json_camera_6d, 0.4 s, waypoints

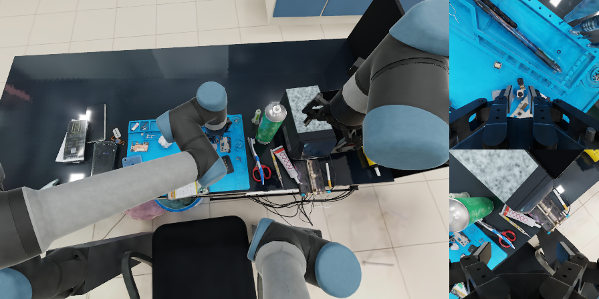R 248 -41 504, 0 35 94, 78 58 -22, 85. L -31 -44 782, 0 32 95, 81 -56 19, 22. Camera 755, 0 -32 -95
{"right": {"position": [0.248, -0.041, 0.504], "rotation": [0.622, -0.735, 0.271, 0.783, 0.582, -0.220], "gripper": 0.085}, "left": {"position": [-0.031, -0.044, 0.782], "rotation": [-0.588, -0.765, 0.260, 0.808, -0.557, 0.189], "gripper": 0.022}}

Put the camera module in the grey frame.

{"right": {"position": [0.248, -0.041, 0.504], "rotation": [0.622, -0.735, 0.272, 0.783, 0.582, -0.220], "gripper": 0.085}, "left": {"position": [-0.030, -0.043, 0.787], "rotation": [-0.586, -0.768, 0.258, 0.810, -0.555, 0.188], "gripper": 0.022}}
